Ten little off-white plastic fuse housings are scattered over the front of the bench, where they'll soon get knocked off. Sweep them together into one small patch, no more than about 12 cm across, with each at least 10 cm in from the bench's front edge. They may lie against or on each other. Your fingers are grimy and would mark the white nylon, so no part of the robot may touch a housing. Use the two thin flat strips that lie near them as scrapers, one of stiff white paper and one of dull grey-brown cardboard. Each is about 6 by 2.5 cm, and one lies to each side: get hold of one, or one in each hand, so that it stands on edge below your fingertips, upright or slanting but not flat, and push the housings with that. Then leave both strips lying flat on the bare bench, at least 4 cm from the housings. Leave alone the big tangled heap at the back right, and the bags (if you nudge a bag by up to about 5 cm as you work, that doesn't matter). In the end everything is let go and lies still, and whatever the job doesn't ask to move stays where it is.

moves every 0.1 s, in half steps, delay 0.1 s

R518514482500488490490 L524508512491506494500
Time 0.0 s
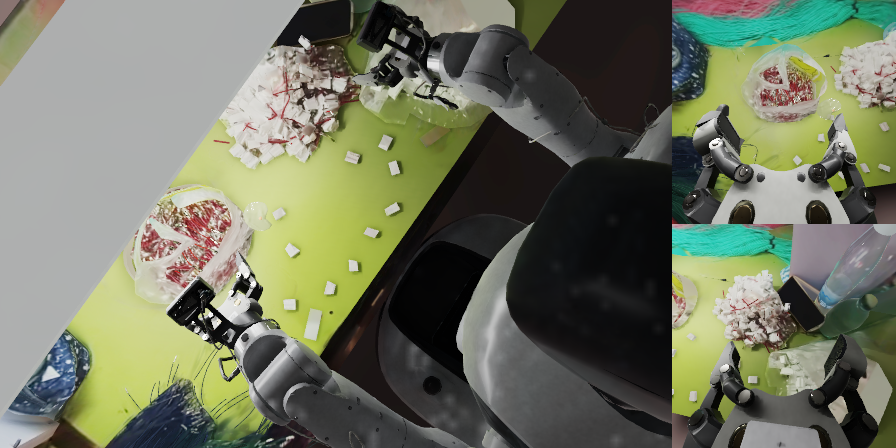C586 R514754343427559536543498590121e622750288 L448756244440558556568500573121e544746167

R537528463503476478491 L550516523484510488500
R548534461504472474486 L558512533482514488500
R548534461504470474490 L560512534480514487500
R547536465504472474486 L558510533482514488500
R545538465504472474490 L560510536482514488500
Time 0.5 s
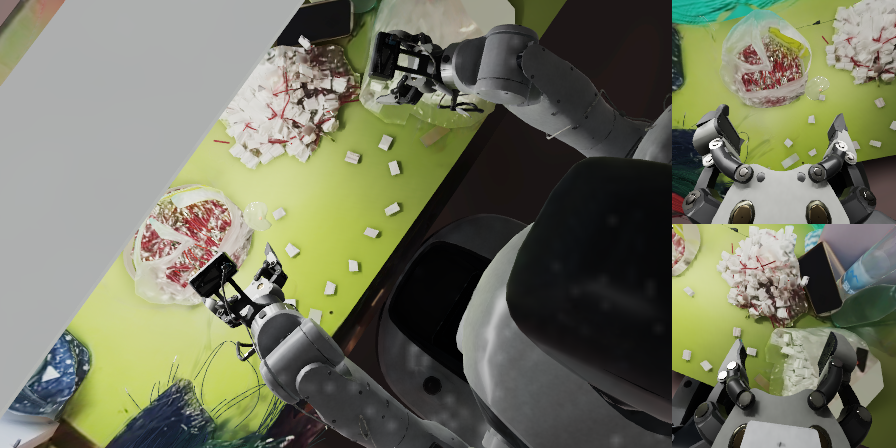C586 R523761333434572520520490598102e630747293 L461761249453573550575503566121e539746168

R543540462504472474486e546472551 L558512533482512488500e470498514
R541540462504470474490e546466561 L560514534482514488500e358460429
R545546465504468472486 L559518530480514487500
R542548466504470474490 L550522515473518492500
R540550466504472474486e522464556 L547518519475518494500
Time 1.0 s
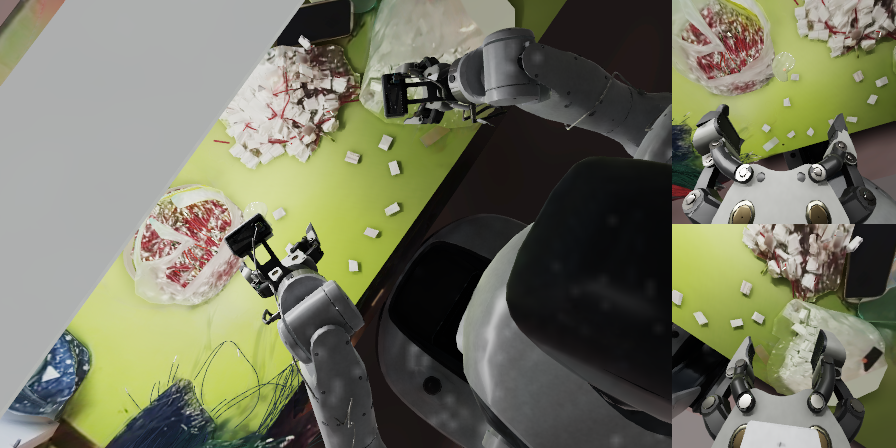C586 R534772324448585506490487599080e638742304 L479764257470585543582500558121e513737161

R538552466504470474490e518460567 L552516526477516491500e378406534
R537554473504468472486 L550516525477516491500e402416552
R534554475504470474490 L543514526479514493500
R518530485503484486494e495472548 L525506518488508497500
R513530489501486488500e492468554 L527506516489508495500e472468541
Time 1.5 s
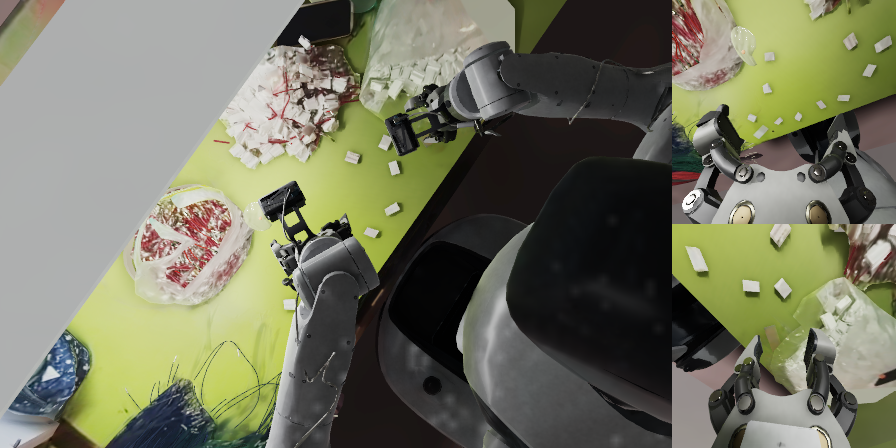C586 R543784315467594497463490593060e639736314 L492769262483594529588502547121e487718169

R518536494504480482500 L535512516486508491500e471464547
R516536491503482484500 L531508519489508493500
R506520493502490492500e487482532 L516504512494504499500
R503516495502492492500e485476538 L517504508495504497500e486476526
R505514503504490491500 L519506508493504494500e484472527
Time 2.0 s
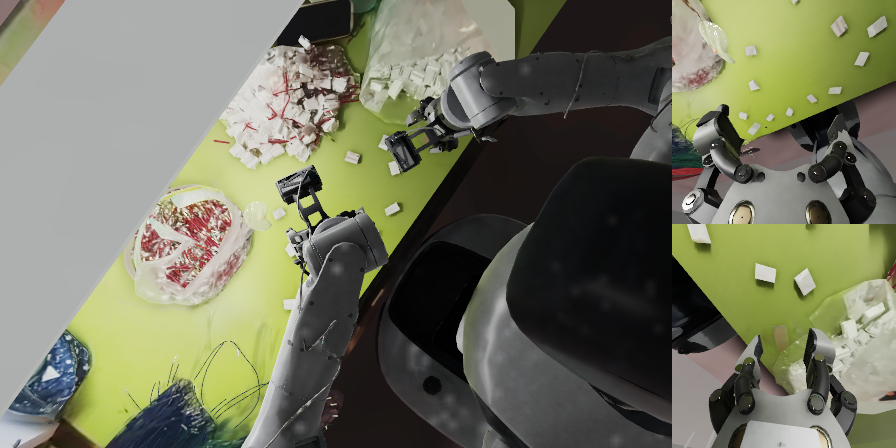C586 R546792313478597495451494587060e636731323 L500771265490597521591500541121e483712178

R504514501502490492500 L512504511494504499500
R502512498499492494500e485484523 L510504508494504499500
R501510496499494496500e485480529 L513504507495504497500
R503508505503494495500 L511504507e487470520
R502508502503494495500 L511504505497502497500e484464519
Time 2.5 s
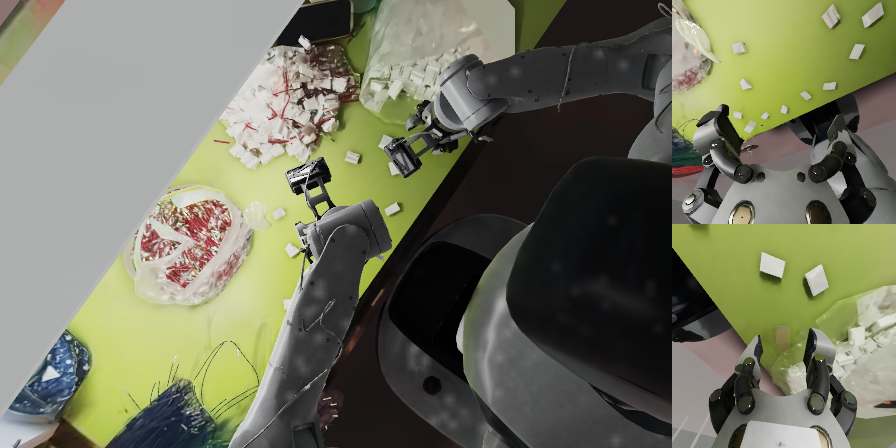C586 R547795312484599494445497583060e633728328 L503771267493598517592500539121e481709183

R500508498501494496500 L503502505496504501500
R498506498e489482522 L503502505
Re491480523 L503500503
R503500507 Le494484507
Le495484505
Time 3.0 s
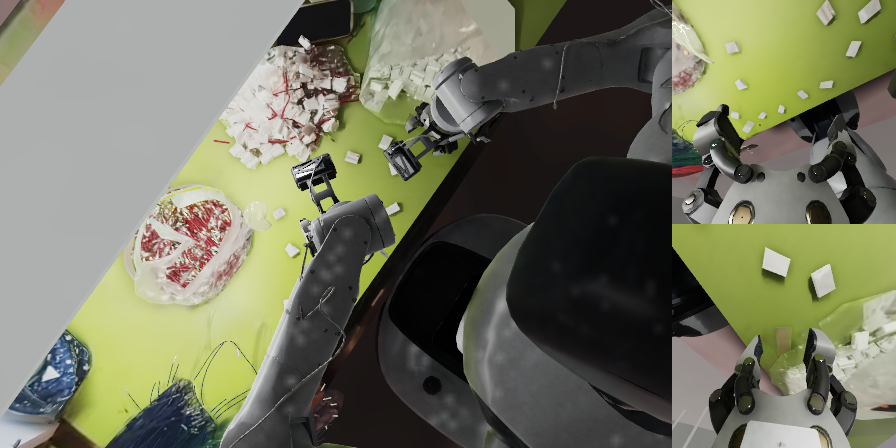C586 R547796312488599494442498581060e630726331 L505772268495599515593499537121e480705187

L496500499
hold
hold
hold
hold
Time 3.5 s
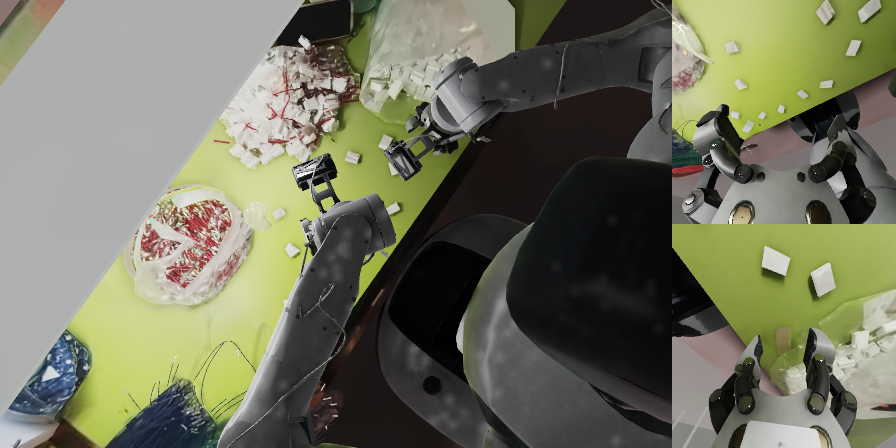C586 R547796312488599494442497581060e630726331 L506772267495599515593499537121e479703187

hold
hold
hold
R500504500500500500489
R500510500500500500489
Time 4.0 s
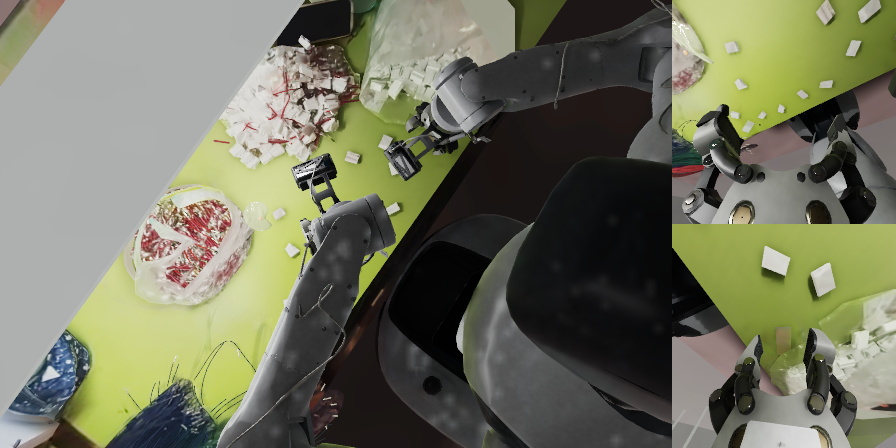C586 R547796312487599494442497581058e630725332 L505772268495599515593499537121e479703187

R500510500500500498493
R502510498498500498488e493488513
R500512498498500500488e492484517
R503508507502500500493
R503508503
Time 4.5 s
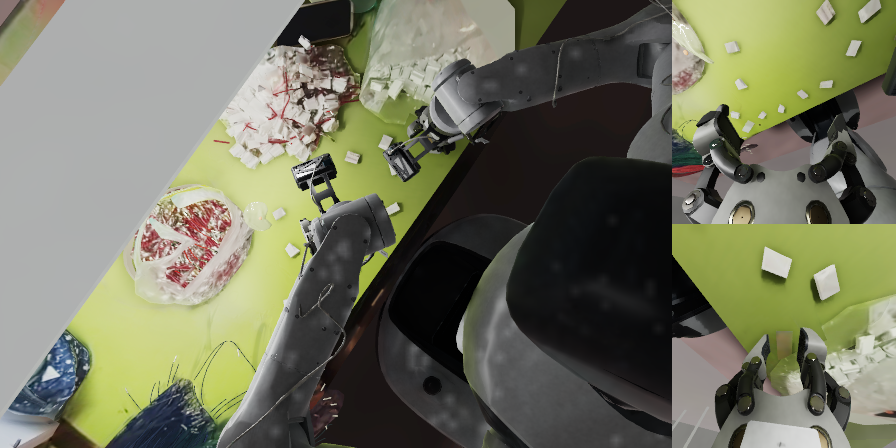C586 R547799312488599494442498581039e629724333 L505772267495599515593499537121e479703187

R502510500
R504510501
R504510501e493488511
R506508501e495486513
R505506507
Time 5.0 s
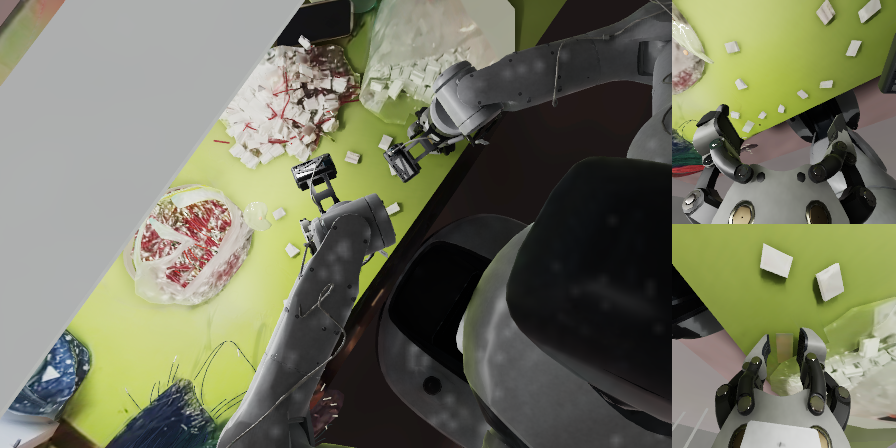C586 R547801312487599494442498581038e629723334 L505772267495599515593499537121e479703187

R503506505
R500500500
hold
hold
hold
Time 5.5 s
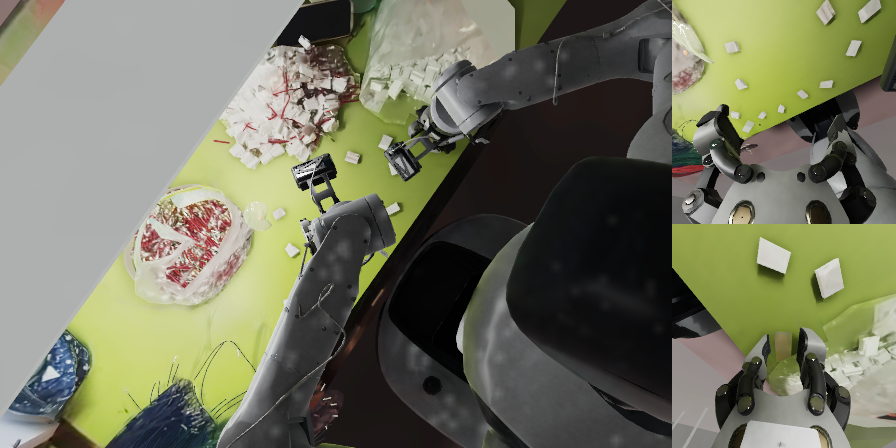C586 R548801312487599494442497581038e629722335 L505772267495599515593499537121e479703187

R498502500
R500504500
R500504500500500502471
R502504500500500500471
R506504501500500498482
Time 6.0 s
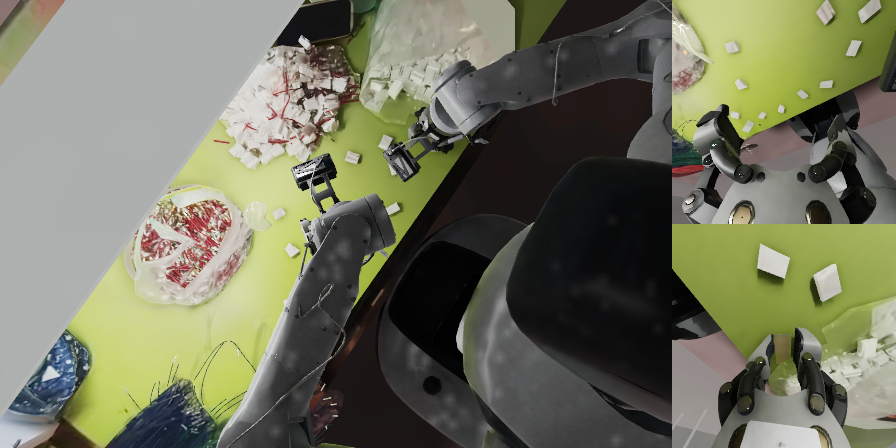C586 R547801312486599494442497581024e629722335 L505772267495599515593499537121e479703187

R504502501500500498488
R504502501500500500488
R504502501500500500488
R504502501
R502502500
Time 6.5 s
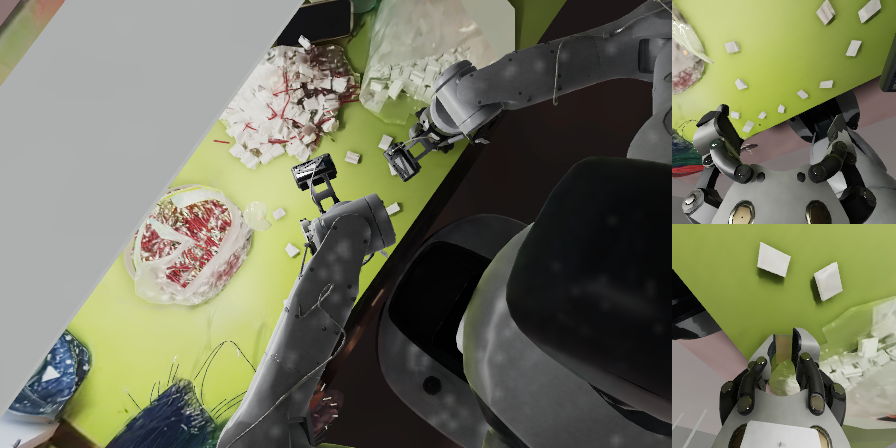C586 R547801312486599494442497581022e629722335 L505772267495599515593499537121e479703187

R502502500
R504502501
R504502501
R502502500
R502502500
R504502501
R497502497 L503496505503496495492
R490500492 L506494510508492492492
R483498486 L507494514510490492486
R478496481 L511494513510492492490e498494491
R481482485489512502490 L513494513510492492486e496492491
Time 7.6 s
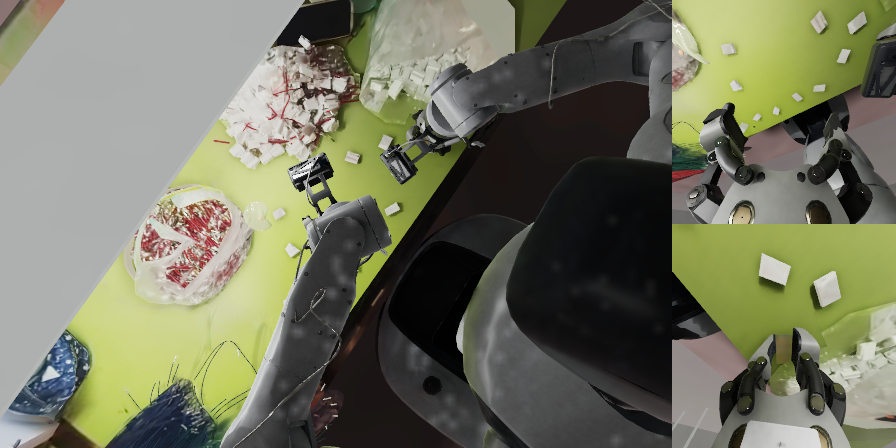C586 R545801311487599494442497581022e627724334 L507771270499598520591493542108e479705185

R488470491479524502490e502478517 L508494510510492494491
R487464501479530503490e508472520 L512498511510492492486
R487466505481528504490 L512498511510492492490
R482468498479528503490 L514500511510492492486
R480472496479530502490 L513500513510492492490
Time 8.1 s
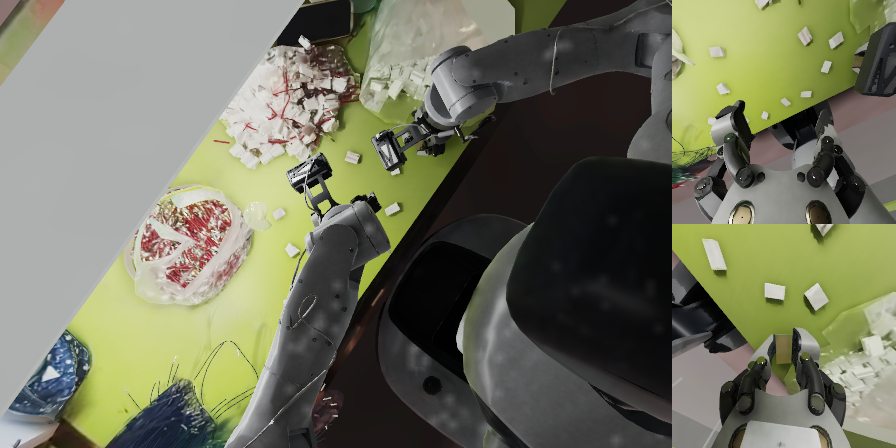C586 R542794307483596479461513591022e628721336 L509770273503596529586483547088e480707182

R477476493479530502490 L514504511510492490486
R475478490479528503490 L512504511510492490490
R474482488477528503490 L512506511510492492486
R472484488477530501490 L514504511510492492491
R472484486477530501490 L514506509510492490487
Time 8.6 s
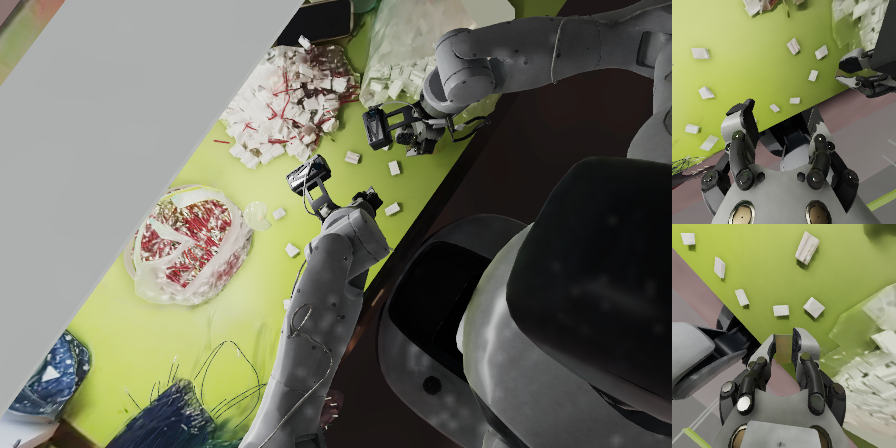C586 R537788304475590465487532594022e629721335 L512771277507592538581473552067e483713178

R471484483477528503490e505504495 L512508511510492490490
R471488485477530503490 L512510509510492492486
R472490488479530503490 L510510508510492492490
R472492486477528503490 L512510509508492490486e531538482
R473492484477528501490 L510510508510490490490e533538483
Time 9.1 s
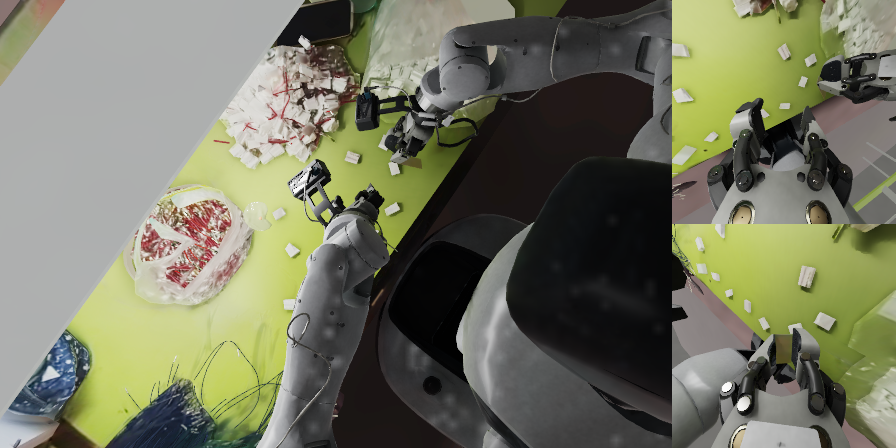C586 R529785300462581455511552585022e630724333 L514773280510588547575463555047e488719174

R471492485477530501490 L512510509510492490486
R469490483477530503490 L513510507510492492491
R471494483477530503490 L508510508510490492486
R471494481477528501490 L513512507510492490490
R471496483477528501490 L511512507510492490494
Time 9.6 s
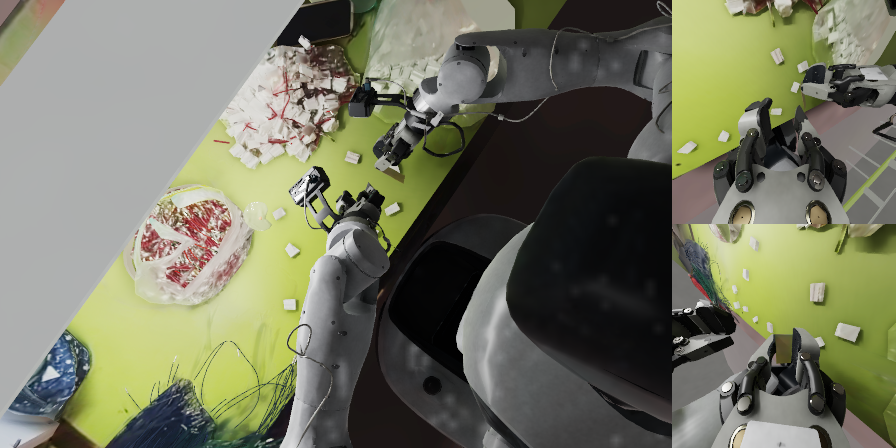C586 R522783296449571451531568566022e632729328 L517776283512582556567452556026e495726170

R469494483477530503490 L509512506508492492500
R473496484477530503490 L507512506508492492500e538528486
R477496485479524502490 L507510508510492492500e538528486
R484496490485518501490 L507510504506494493500
R490496498494508501490e501516478 L507510504
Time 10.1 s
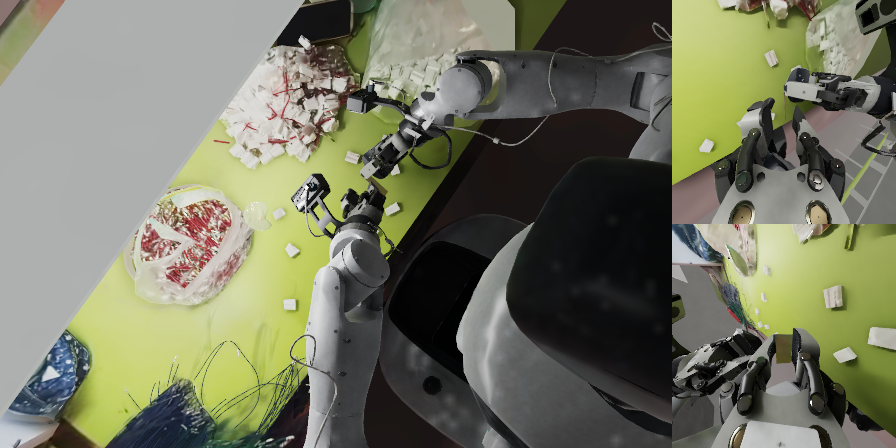C586 R515783292437561452543579543022e633735320 L518778285513577563560443556023e502732166

R496496499e501510486 L507510508
R496496501 L507512508
L509512506
L509512506
R497498503 L509512506
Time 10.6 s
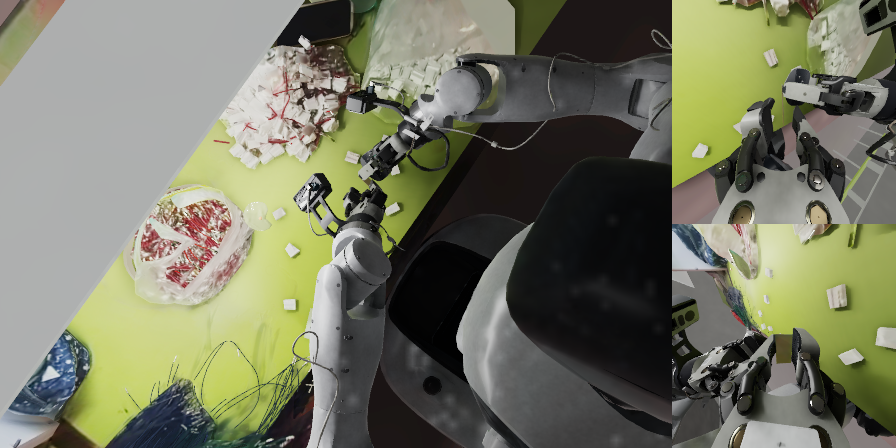C586 R514782292436560452544580541022e633736318 L519781286513576564559443557023e504733167

L507508506
L505504503e512508503
Le510508500
hold
hold
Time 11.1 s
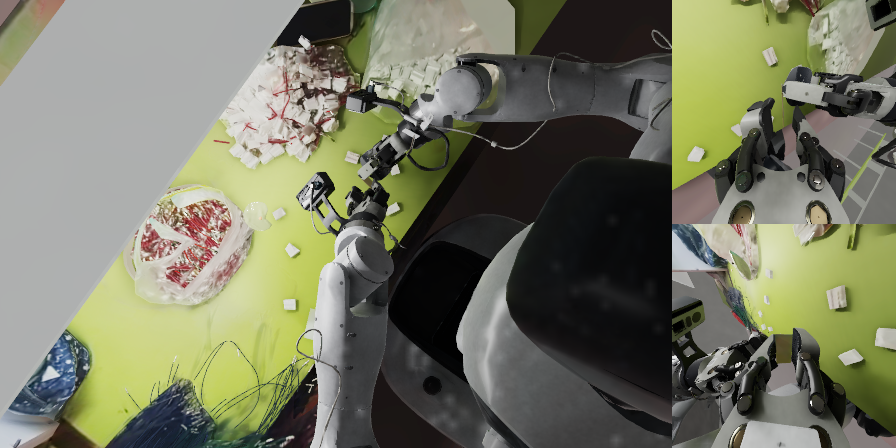C586 R514782292436560452544580541022e633736318 L520782286513576564559443557023e505734167

hold
L505506503500500498492
L509514506500500498492
L505512505500498498481
L503506503500500500484
L502502500500500500495
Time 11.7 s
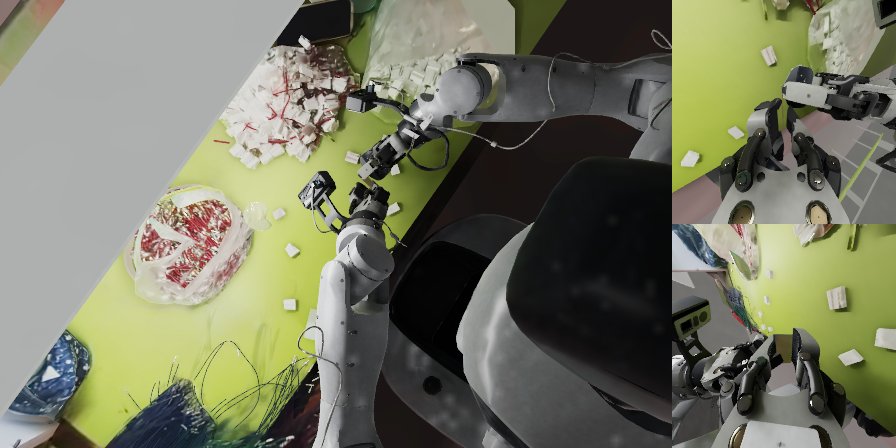C586 R514782292436560453544580541022e633736318 L521784287513576564558442557004e506735168

L504498501
L504498501
L504498501
R500500498500500502515 L504498501
R500500498500500502515 L504498501
R502500498500500500511 L504498501
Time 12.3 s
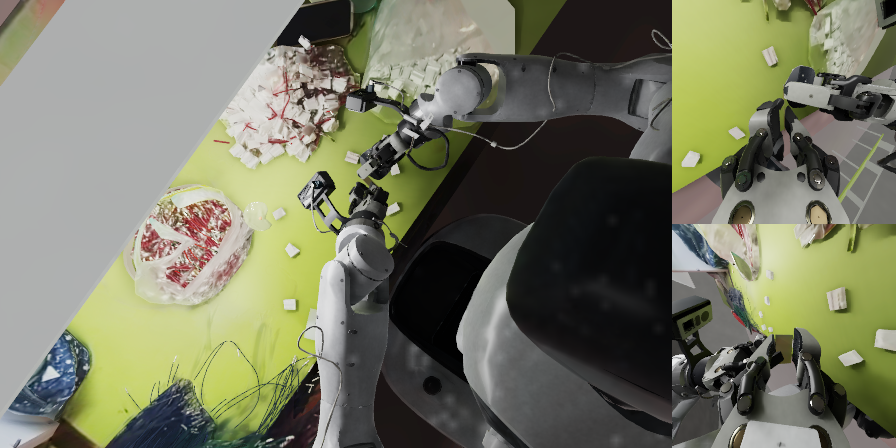C586 R514782292435560453544580541029e633736318 L521784287513576564558442557001e507735168

hold
hold
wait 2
R514488511
R530474521
R542468534504494499500 L510510521497498503500
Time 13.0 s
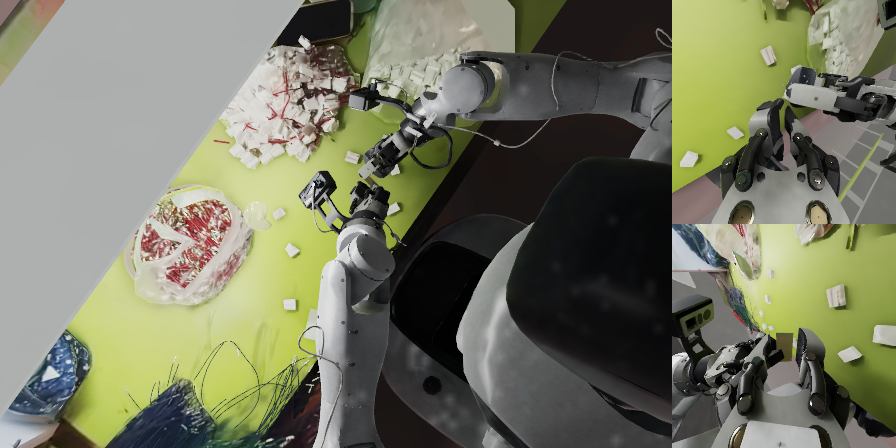C586 R516780293435559453544580541035e635735319 L521784288513576564558442557001e507736169

R549468540511490498500 L518520541492496508500
R546470543513490499500 L522522548492496508500
R545474545513488499500 L520520549494496509500e527516563
R546478551513486499500 L520524549492494510500e533516565
R544480551513488499500 L522522548490494506500
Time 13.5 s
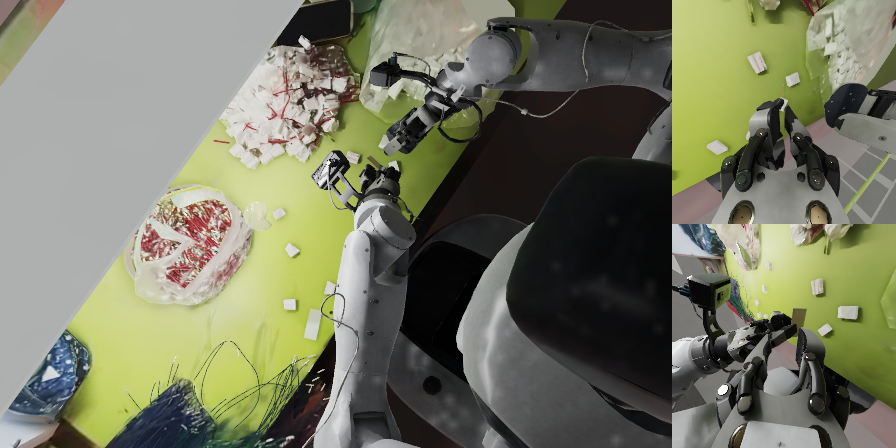C586 R527772303440563452540576551035e643724326 L526789297505580559560450562001e511738181

R546484553513490499500 L522522548490496508500
R547486556513488499500e524460513 L517524551492496510500
R543490555513488497500e518466510 L520522549492496508500e541502562
R541492556511490498500 L515520542490494508500e542500559
R542492559511488498500 L518518537490494506500
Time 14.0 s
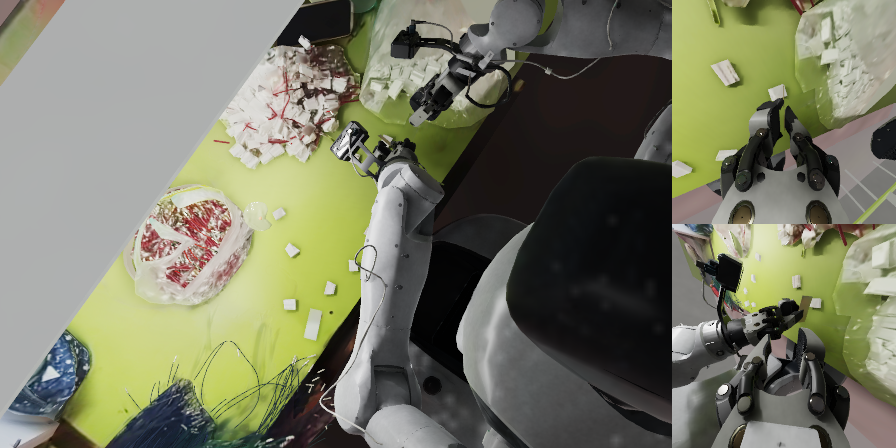C586 R538768316445569452533570563035e648714331 L531795309497585552560460569001e518739197

R540494560513490497500 L513516534492496508500
R540494560513490499500 L503508521494498507500
R540496558511488498500 L498502508e519502508
R537500555511490496500 L494500501e519508498
R521498535507496497500
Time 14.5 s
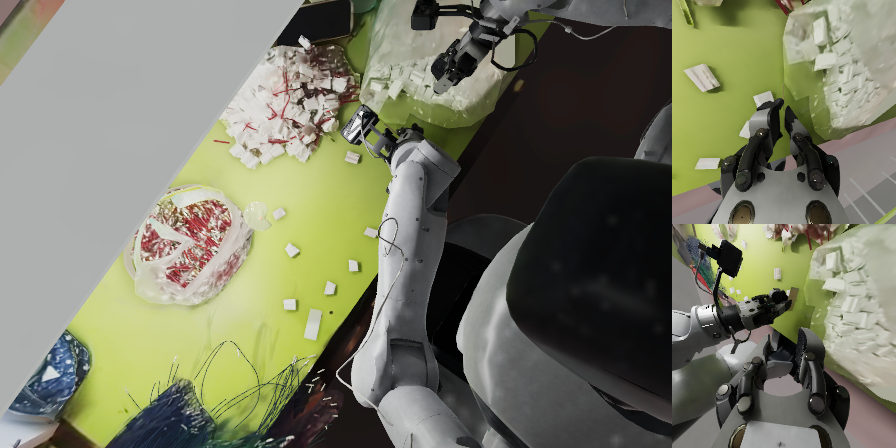C586 R548766330451574453526563573035e651705333 L534797315492587548561466572001e524738206

R518500529504496499500e502498498
R520500529504494499500
R516500530506496499500 L494500499
R513500523 L496500499e522508495
R512500519502498500500 Le526510495
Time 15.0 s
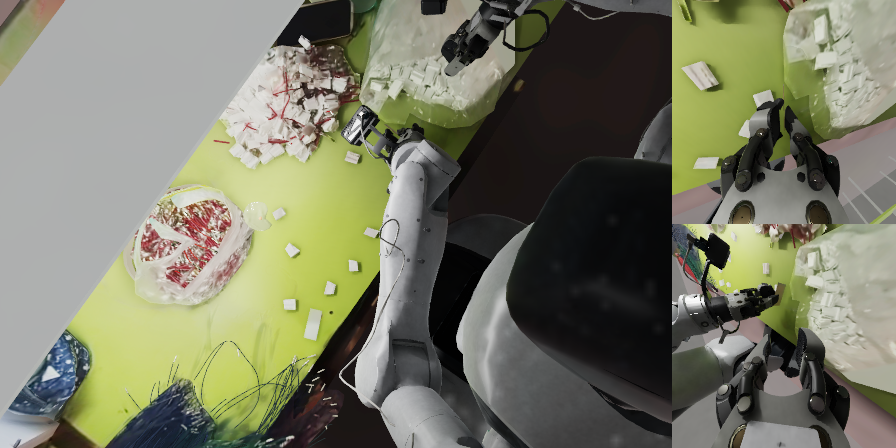C586 R553765338454576455523559577035e651703334 L533797315492587548561466572001e526739206

R509500514502498500500 L508502500
R508500512502498498500e500480508
R508500512e500478510
R509502514502498498500
R510502512504498501500 Le528508496
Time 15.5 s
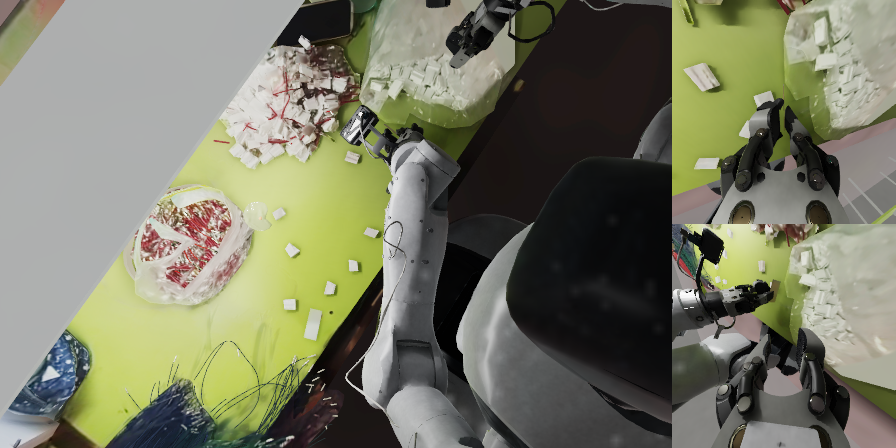C586 R555765341455577456521558579035e651701335 L534797315492587548560466572001e528739206

R507500508 Le530508496
Re499490506 L502502498
Re496488507
L496500499
hold
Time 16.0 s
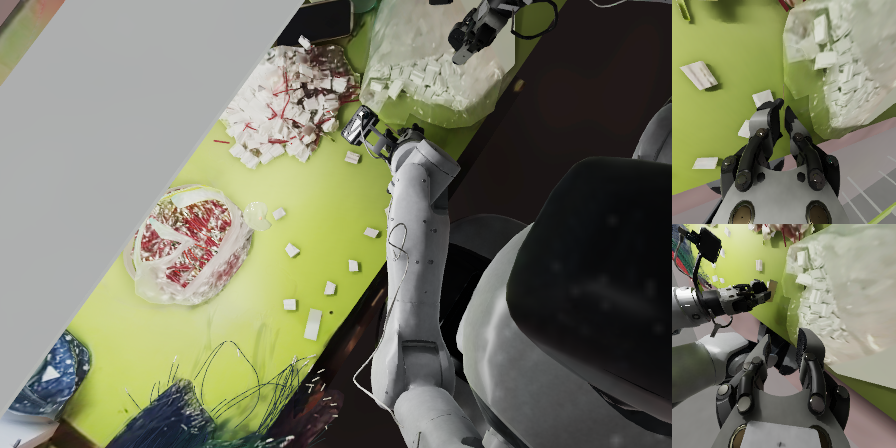C586 R556765343455578457521557580035e652699335 L534797315492587548560466572001e531740206

hold
hold
hold
hold
hold
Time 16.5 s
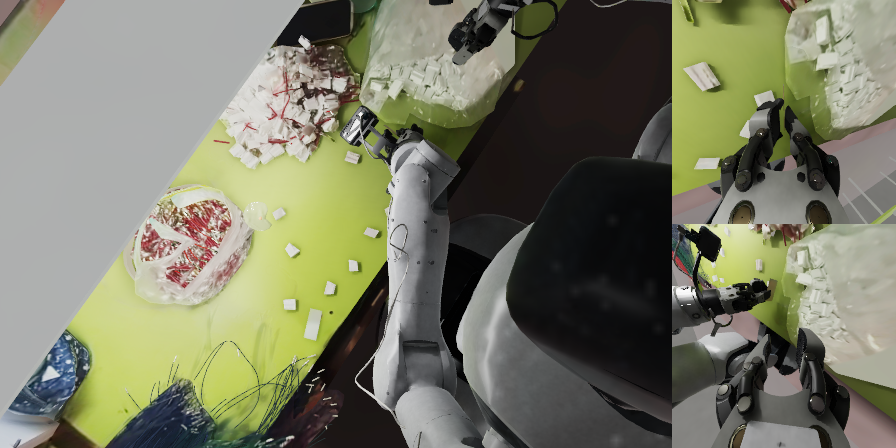C586 R556765342455578456521557580035e652699335 L534798314492588548560466572001e532740205

L500504500
L500508500
L498510500
L498508500e521504497
L500506500e525506497
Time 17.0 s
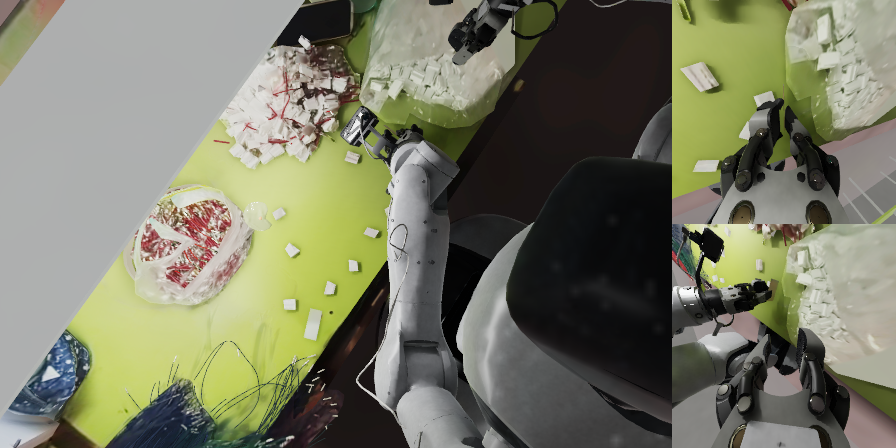C586 R556765342455578456521557580035e652699335 L533798315492587548561466572001e533741205

L504508499
L500510498
L498508498
L498508498
L498508500
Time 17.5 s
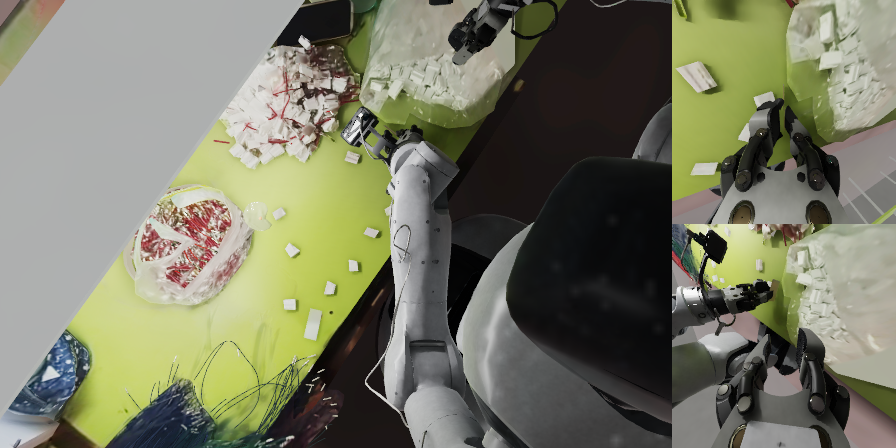C586 R556765342455578456521557580035e652699335 L534800315492587548560466572001e536741205

L498508500e519502498
L500506500e521502498
L503508497
L503510497
L501512496
